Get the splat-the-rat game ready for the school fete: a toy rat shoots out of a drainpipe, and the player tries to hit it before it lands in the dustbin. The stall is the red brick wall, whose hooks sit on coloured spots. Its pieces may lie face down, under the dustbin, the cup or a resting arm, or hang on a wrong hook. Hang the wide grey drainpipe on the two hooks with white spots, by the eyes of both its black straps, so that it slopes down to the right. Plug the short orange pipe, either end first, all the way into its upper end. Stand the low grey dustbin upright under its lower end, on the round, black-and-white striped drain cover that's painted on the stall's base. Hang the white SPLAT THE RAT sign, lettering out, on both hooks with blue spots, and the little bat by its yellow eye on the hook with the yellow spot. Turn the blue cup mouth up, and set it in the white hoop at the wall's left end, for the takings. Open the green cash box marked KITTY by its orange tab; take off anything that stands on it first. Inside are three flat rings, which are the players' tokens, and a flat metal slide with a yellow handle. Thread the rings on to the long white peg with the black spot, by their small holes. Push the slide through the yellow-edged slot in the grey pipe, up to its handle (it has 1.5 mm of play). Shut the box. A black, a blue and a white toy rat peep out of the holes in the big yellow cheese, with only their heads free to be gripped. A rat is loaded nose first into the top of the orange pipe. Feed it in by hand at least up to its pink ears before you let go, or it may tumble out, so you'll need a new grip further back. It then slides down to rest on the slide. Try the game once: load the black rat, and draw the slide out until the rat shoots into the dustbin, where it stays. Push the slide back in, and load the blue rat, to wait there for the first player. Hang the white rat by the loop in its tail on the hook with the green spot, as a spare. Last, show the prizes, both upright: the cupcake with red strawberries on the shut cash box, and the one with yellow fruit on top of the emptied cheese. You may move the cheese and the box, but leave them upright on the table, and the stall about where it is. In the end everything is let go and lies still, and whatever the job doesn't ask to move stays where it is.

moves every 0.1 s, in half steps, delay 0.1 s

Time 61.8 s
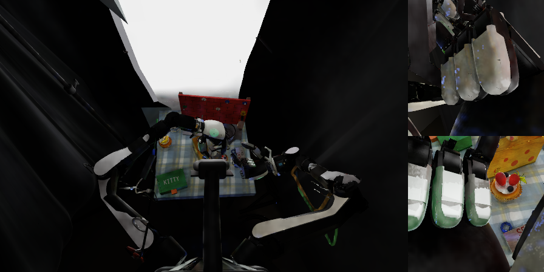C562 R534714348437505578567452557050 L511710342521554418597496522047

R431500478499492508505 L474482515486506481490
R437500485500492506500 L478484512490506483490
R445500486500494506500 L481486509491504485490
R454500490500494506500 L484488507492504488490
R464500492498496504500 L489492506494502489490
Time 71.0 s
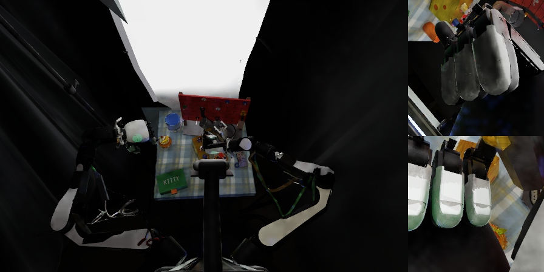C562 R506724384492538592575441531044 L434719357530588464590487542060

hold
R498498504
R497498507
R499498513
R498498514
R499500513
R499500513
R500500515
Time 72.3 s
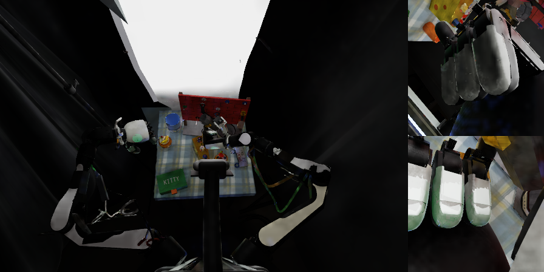C562 R507724390492538592574440531044 L434719357530588464590487542060

R500498515
R499500513
R501500513
R498498514
R499498513
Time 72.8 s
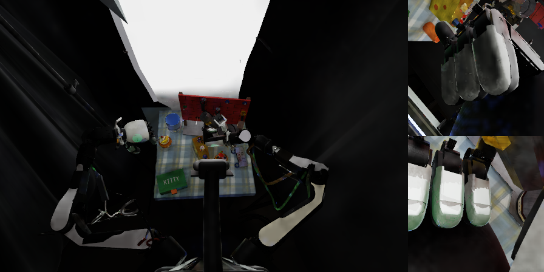C562 R507724393492538592574440531044 L434719357530588464590487542060

R499502513
R500508511
R502510510
R502510510
R501512509
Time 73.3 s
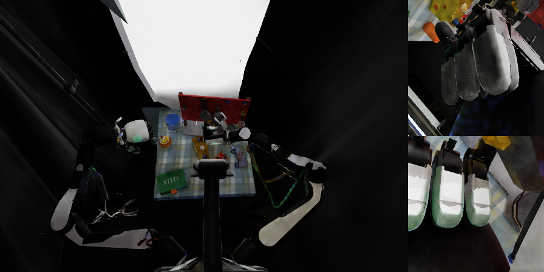C562 R507724396492537593575441530044 L434719357530588464590487542060

R499510508
R500510506
R500510504
R499508502
R498506499
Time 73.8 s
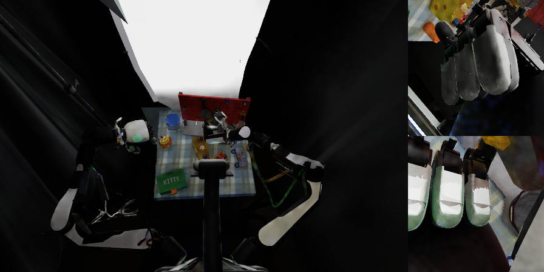C562 R507726397492537593575441530044 L434719357530588464590487542060

R498504499
hold
R498504499
R498504499
R500500500
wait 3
R499500502502500501523
R500500500502500501523
R500502500500500500519
R500500500500500500512
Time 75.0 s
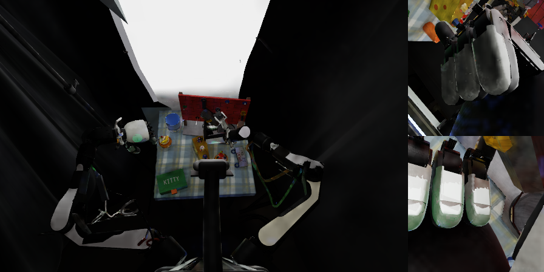C562 R507726397492537593575441530051 L434719357530588464590487542060

R500498500500500500508
R500498500499500502506
R501498498500500500505
R502500501500502500505
hold
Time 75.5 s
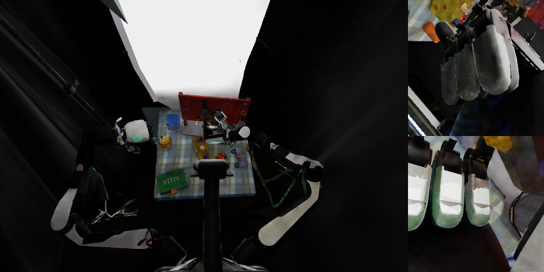C562 R507726397492537593575441530057 L434719357530588464590487542060

hold
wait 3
R501496487 L519504495505502504500
R503492477 L541508489510502508500
R505488467 L563512478514506512500
R508486464 L573514474517508516500
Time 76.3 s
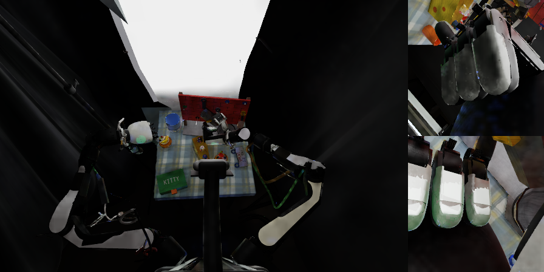C562 R507726395492537592575441530058 L439720356527591467590488542060

R510482465 L579516472517508516500
R508486475 L551510480511504509500
R523492477 L550512477511504509500
R539496473501500503500 L556514480516504513500
R552496469 L572516473518506514500
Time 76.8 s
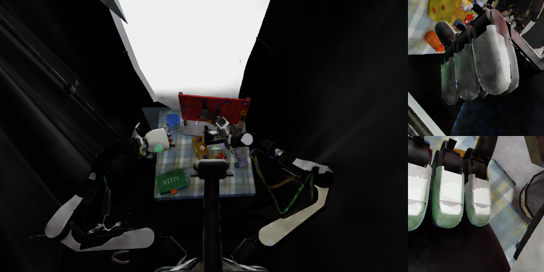C562 R509723388491537593575441530058 L453723352516596479593493537060

R543500479 L558510474511508509500
R551502482 L556512475514508508500
R560504479502502501500 L561516478518506509500
R575508477 L573520470519506512500
R563508485498506499500 L556514473511508509500
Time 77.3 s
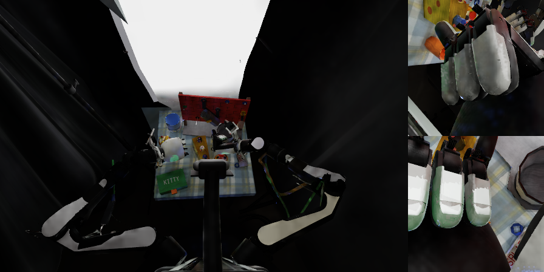C562 R519723382490535593576442530058 L466726347506599492594497533061

R563506485498506499500 L558514474515510506496
R569506481 L563518474519510506500
R577510476498506499500 L569522468521510507500
R585508477499508497500 L575524460522516505500
R587506478499508497500 L572524462523518501500
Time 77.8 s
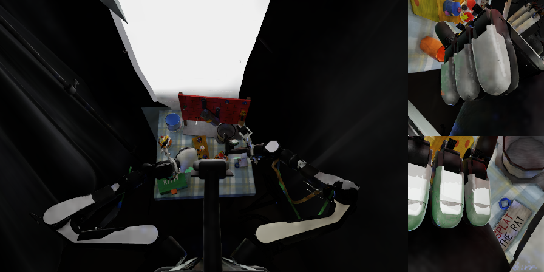C562 R533724377491535593576442529058 L480730342499600507596499526061

R585506479497508497500 L564526461520516499500
R585506479496508494500 L560526460517516496500
R583504476498506495500 L558526463520520493500
R581504477498506495500 L555524466523522492500
R583504476496508494500 L550524469523522492500
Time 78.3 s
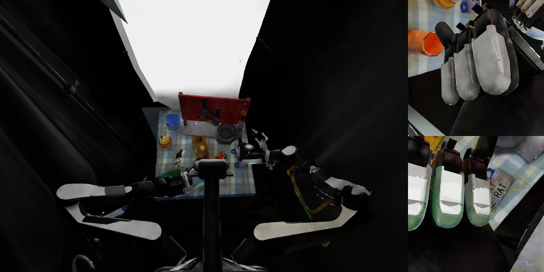C562 R550726371495535593576441527058 L493736334501597526599495513060

R585500479497510492500 L547528465519520491500
R577500480497508492500 L541526469517520490500
R567500484497506492500 L535526473513518490500
R555500486496506494500 L525522482513514490500
R544498488496504494500 L519520486512510492500
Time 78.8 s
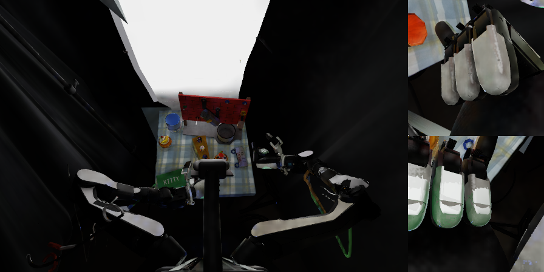C562 R566726367501537593575438524058 L502741328513591540599488496060

R534498490496504494500 L515516489509508493500
R528498494 L515514489506508496500
R519498495 L511508494503506497500
R517498496 L508508497503504497500
R515498495499502497500 L505508498506504496500
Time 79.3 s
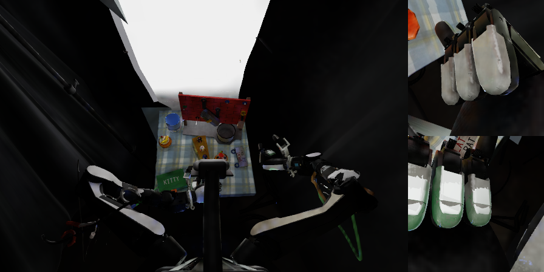C562 R573726365504539592573436524058 L505744325519587545598484488060

R517498496 L506512496506506496500
R517498496 L506512496506506496500
R517498496499502497500 L505510498506506496500
R512498498 L503508499
R504498500 L502504501
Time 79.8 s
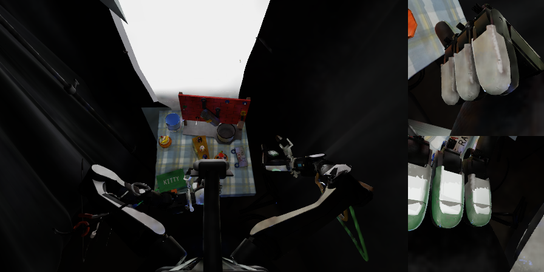C562 R576726364506539592573435523058 L506746325524584548597482483060

hold
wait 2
L506512507
L509522515500498500500
L506518511
L507518509
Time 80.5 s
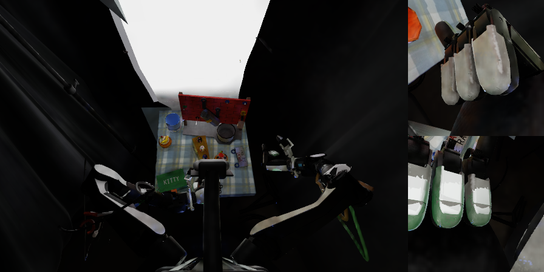C562 R577726364506539592572435523058 L507749326524584548597482484060

L507518509
L508520512
L506512507
L506510507
L506510507
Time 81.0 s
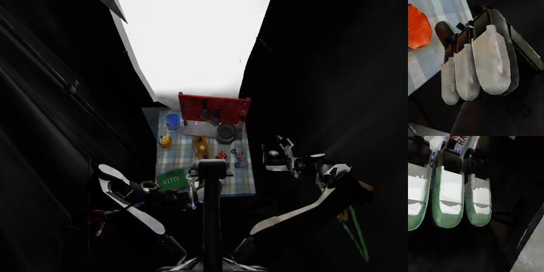C562 R577726364506539592572435523058 L508753328523584548597482484060

L505512509
L506512507
L506510507
L505506504500498500460
L504500502500498500460
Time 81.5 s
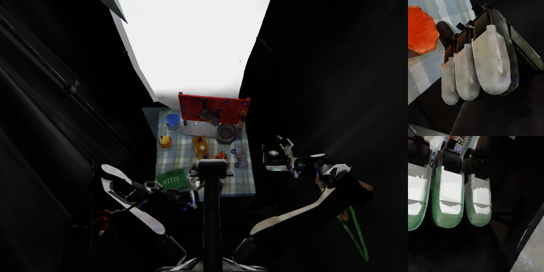C562 R577726364506539592572435523058 L508755329523584548597482484055

L503498499500500500460
L502498501500500500465
L501498503500500500465
L502498501500500500465
hold
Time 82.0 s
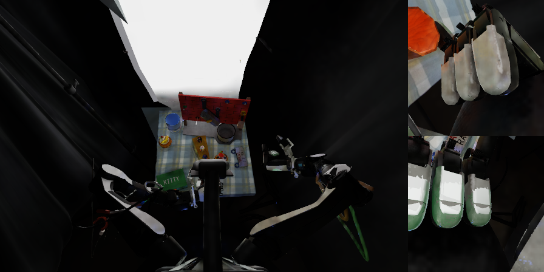C562 R577726364506539592572435523058 L509755330523584548597482485039

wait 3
L500486500
L500474500
L499450502
L497436503501500498490
L491420516502500490490
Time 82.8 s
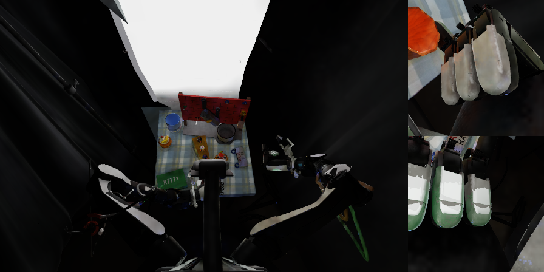C562 R577726364506539592572435523058 L509750330523585548597482484039

L488414530501500481490
L479412556505500478490
L473414571505498476490
L465418585508496475490
L459426594508496475490
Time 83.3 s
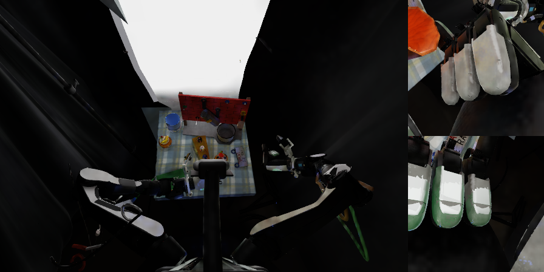C562 R577726364506539592572435523058 L508731338539580545592464484039

L456432601507498477490
L455436603505498478490
L459446594506498481490
L465456581505498483490
L469464570502500486490
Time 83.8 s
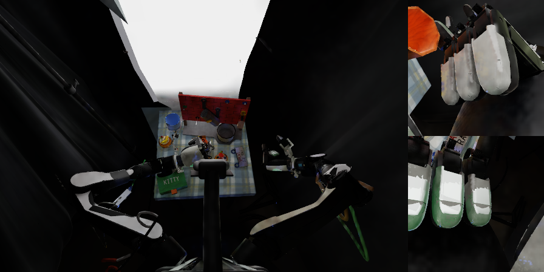C562 R577726364506539592572435523058 L499716359553571546584447484039

L472466568502500486490
L473466571502500486490
L474468569502500486490
L476468570502502486490
L479470571500502485490
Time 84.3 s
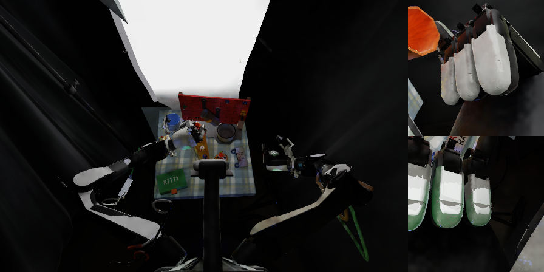C562 R577726364506539592572435523058 L492708375562564545576437484039

L479470571502502486490
L488482545501500492490
L495490539501500492490
L499494539499502491490
L502494542499504491490
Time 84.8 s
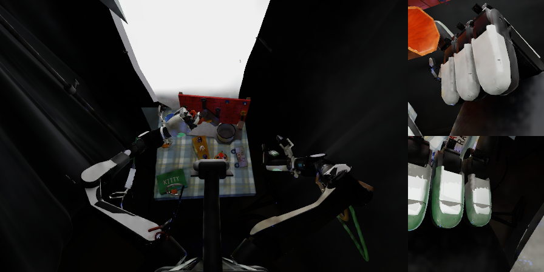C562 R577726364506539592572435523058 L489704387568559544570430484039

L499494539499502491490
L500494530499502491490
L502496520
L504498517
L505500515500502496490
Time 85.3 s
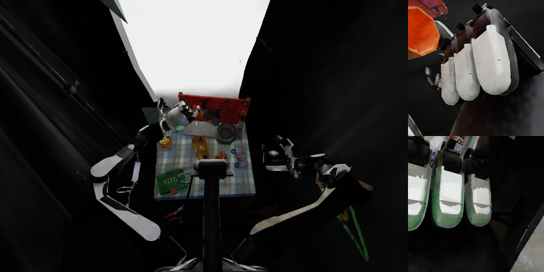C562 R577726364506539592572435523058 L488702394572555542566426484039

L505502515500502494490
L507504516500502494490
L507506514498502495490
L505506509
L503504503
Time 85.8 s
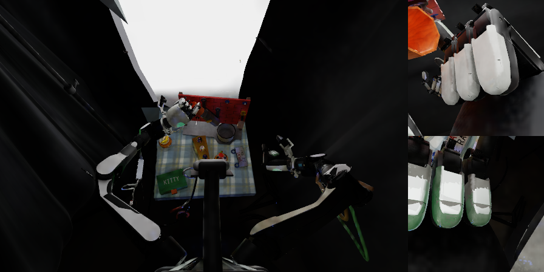C562 R577726364506539592572435523058 L489702398575552541562424483039

hold
hold
hold
L500504500501500498490
L498506499502500496490
L496510498502500494490
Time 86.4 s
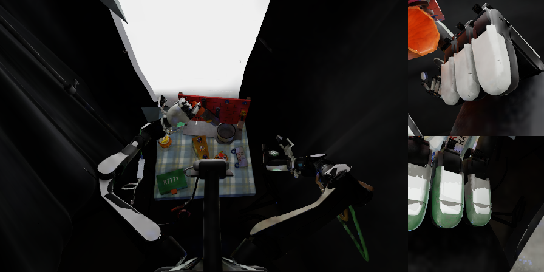C562 R577726364506539592572435523058 L489702398576551541561423483039

L496512498503498493490
L498512499501498492490
L503514497
L507514499
L511512500
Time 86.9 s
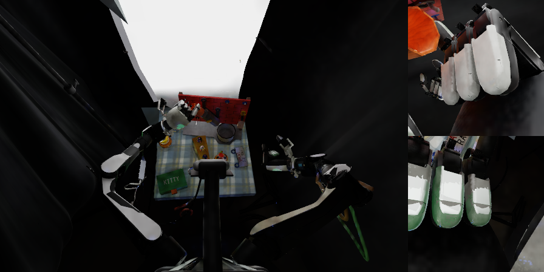C562 R577726364506539592572435523058 L489705398578547542558420482039

L509510499
L509508499
L507508499
L504506500
L502504501
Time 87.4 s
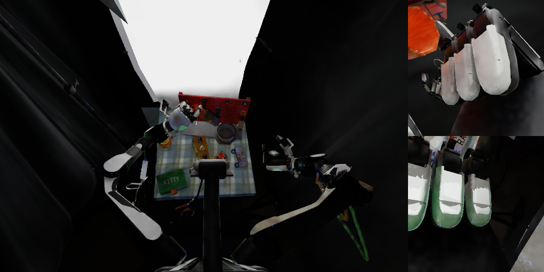C562 R577726364506539592572435523058 L491707397578547542558420482039

hold
hold
L501502498503500499490
hold
L503504499
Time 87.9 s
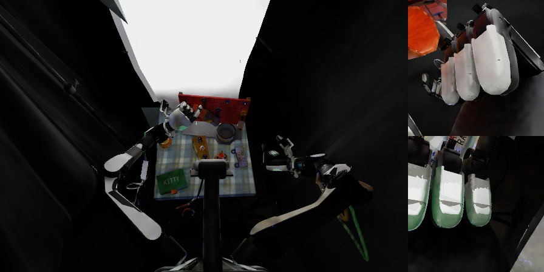C562 R577726364506539592572435523058 L491707398578546543557420482039

L502504501502502501490
L504504500
L504504500
L507506499
L507506499
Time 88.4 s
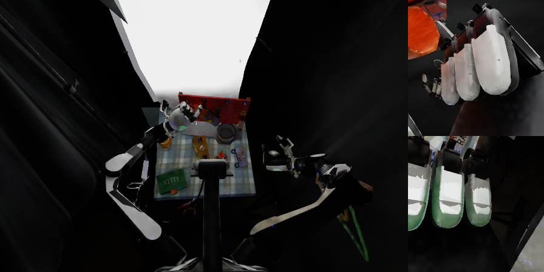C562 R577726364506539592572435523058 L491707398578545543557420481039

L507508499
L508510497
L508510497
L510512498
L512516496
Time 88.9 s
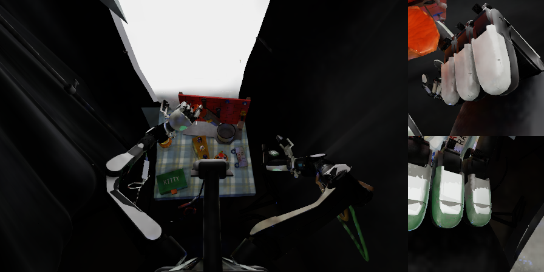C562 R577726364506539592572435523058 L492707398578544543556420480039

L515518495
L517522496
L500500500500500500490
hold
hold
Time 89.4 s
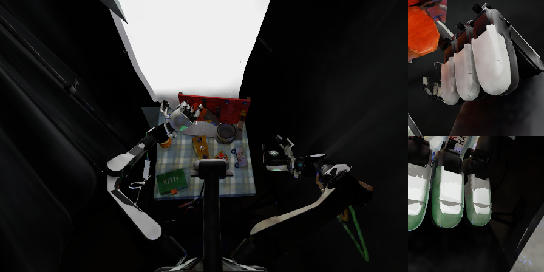C562 R577726364506539592572435523058 L491707399578543545556420480039

hold
hold
L497500497499502497490
L492498494495506496490
L491500496
L493498501
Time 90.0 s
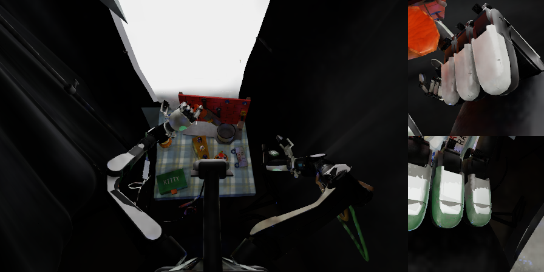C562 R577726364506539592572435523058 L492707397580543541554418480039

L495498502
L496498500
L496498500
L497498501
hold
L500500500501498498490
L503500499502498496490
L503502499500498496490
L502500501500498496490
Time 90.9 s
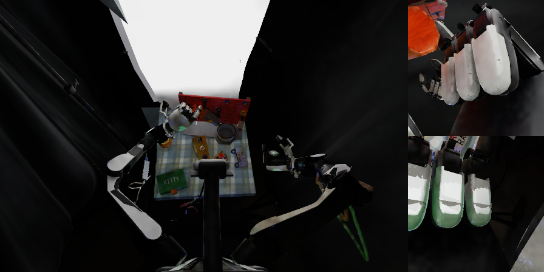C562 R577726364506539592572435523058 L491708398580543542554418481039

L504502502
L506502502
L506504500
L507506499
L509506499
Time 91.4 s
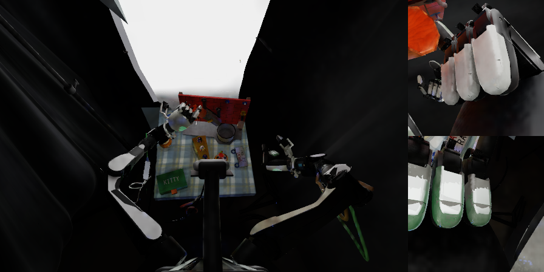C562 R577726364506539592572435523058 L491708398581541542552417481039

L511506500
L513508499
L500500500
L500500500
hold
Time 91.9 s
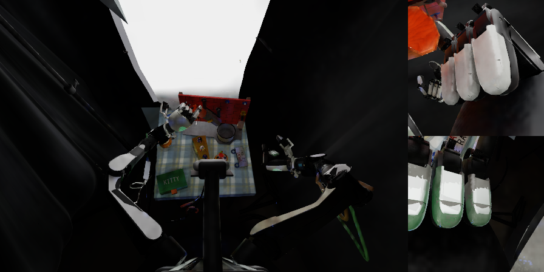C562 R577726364506539592572435523058 L491708398581541543552417481039

hold
hold
L500496500501498498490
L500492500
L498492499
L500496500
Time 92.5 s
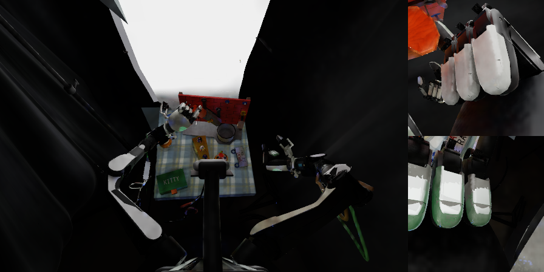C562 R577726364506539592572435523058 L491708398581541543552417481039

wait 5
L500500500
L501500498499500497490
L501502498
L501504498499500497490
L503504499
L504506500
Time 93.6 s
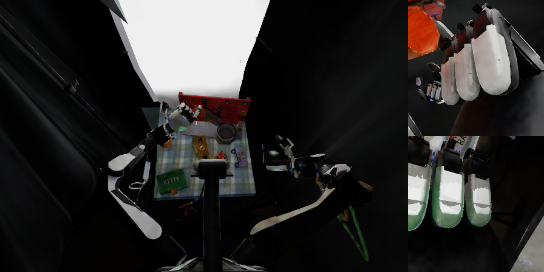C562 R577726364506539592572435523058 L491708398581540543551416481039

L504506500
L507508499
L507510499
L510510498
L510512498
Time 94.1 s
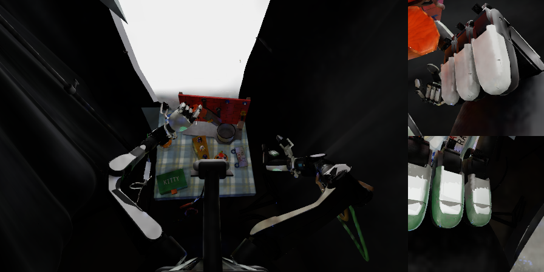C562 R577726364506539592572435523058 L491707398581538544550415481039

L512514496
L514518497
L516520498
L515522495
L512520496
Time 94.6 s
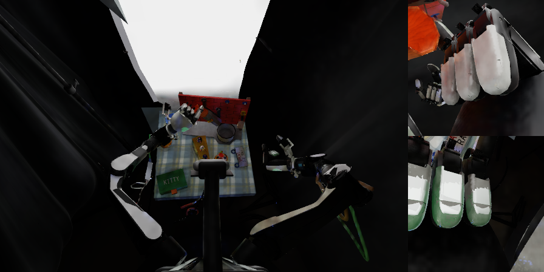C562 R577726364506539592572435523058 L494709398582538544550415481039

L512518498
L514520497
L514520497
L500500500500500500490
hold
